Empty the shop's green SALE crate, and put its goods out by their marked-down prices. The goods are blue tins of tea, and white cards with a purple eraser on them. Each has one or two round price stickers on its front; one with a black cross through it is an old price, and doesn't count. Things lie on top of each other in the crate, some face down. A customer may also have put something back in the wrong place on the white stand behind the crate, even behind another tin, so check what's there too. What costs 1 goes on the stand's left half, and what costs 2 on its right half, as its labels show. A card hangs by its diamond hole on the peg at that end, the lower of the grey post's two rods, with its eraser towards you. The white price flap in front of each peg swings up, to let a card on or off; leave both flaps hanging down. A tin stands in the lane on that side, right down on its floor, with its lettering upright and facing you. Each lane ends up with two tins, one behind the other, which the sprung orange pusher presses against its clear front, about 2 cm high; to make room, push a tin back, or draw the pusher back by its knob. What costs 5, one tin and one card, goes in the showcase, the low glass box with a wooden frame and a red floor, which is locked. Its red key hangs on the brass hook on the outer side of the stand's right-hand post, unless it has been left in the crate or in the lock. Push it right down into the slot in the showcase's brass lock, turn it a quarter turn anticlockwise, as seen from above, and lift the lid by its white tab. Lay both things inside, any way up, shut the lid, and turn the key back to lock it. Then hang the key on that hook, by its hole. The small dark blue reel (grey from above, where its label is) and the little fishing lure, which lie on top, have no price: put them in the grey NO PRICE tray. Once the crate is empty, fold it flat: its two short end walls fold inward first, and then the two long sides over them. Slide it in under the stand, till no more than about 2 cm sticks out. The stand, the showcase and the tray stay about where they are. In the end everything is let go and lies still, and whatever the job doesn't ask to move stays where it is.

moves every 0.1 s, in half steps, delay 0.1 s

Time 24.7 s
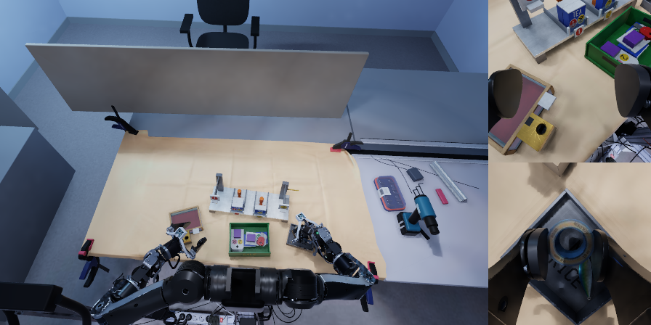C556 R567805360476586545588500547038e599741293 L456772349567534566570500429090e401730270

R495510496
R497504498
R497502498e495508496
R497502498
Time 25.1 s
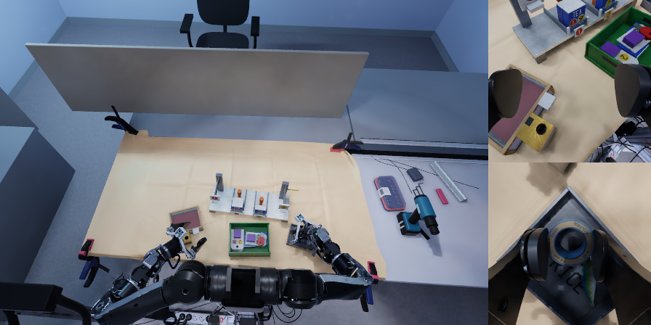C556 R567807360476586545588500547038e599743293 L456772349567534566570500429090e401730270

R497502498
hold
hold
hold
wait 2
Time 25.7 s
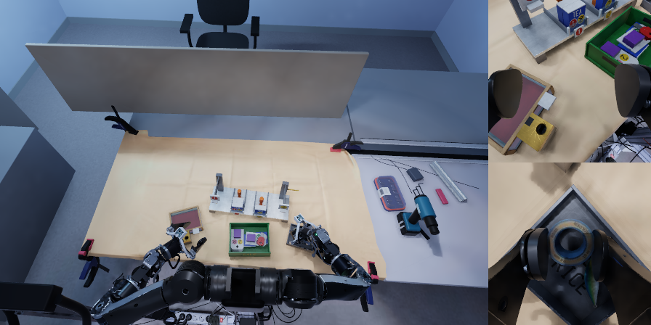C556 R566807360475586545588501548038e598743292 L456772349567534566570500429090e401730270

hold
R500500500500500500516
R500500500500500500516
R500500500500500500511
